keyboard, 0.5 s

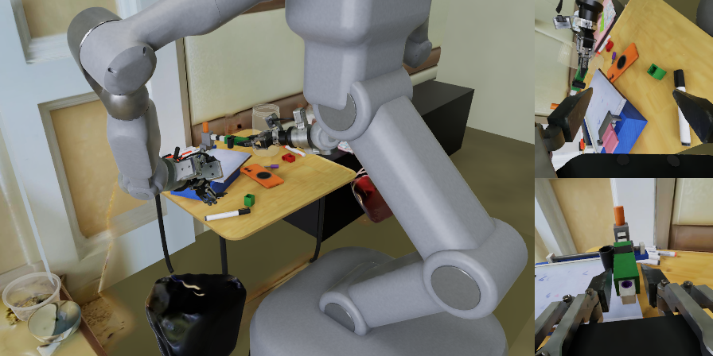R -85 592 1344, -90 24 36, 37 0 93, 36. L -124 572 1053, 48 43 77, 23 78 -58, 88. Camera 713, 0 48 88, 100 0 0

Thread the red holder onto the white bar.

R> d23 r13 s10 z2
